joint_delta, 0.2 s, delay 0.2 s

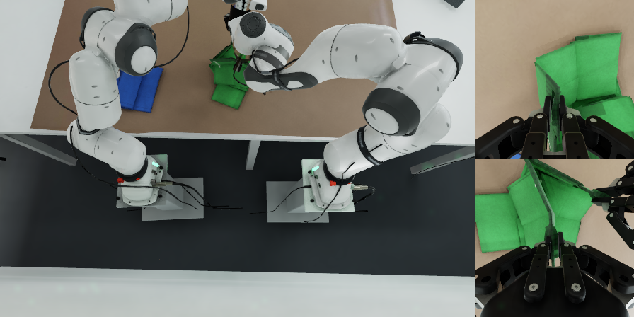R joints 17 -7 30 -138 -18 149 -6, 391 -14 145, 35 9 -93, 88 -37 29, 13. L joints -27 28 -20 -86 11 101 -3, 497 12 127, -15 15 -98, -68 -73 -1, 13. Camera -266 -4 1055, 27 -1 -96, 2 -100 1

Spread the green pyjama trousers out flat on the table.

R598312427459671363340487 L520371502439394450319487
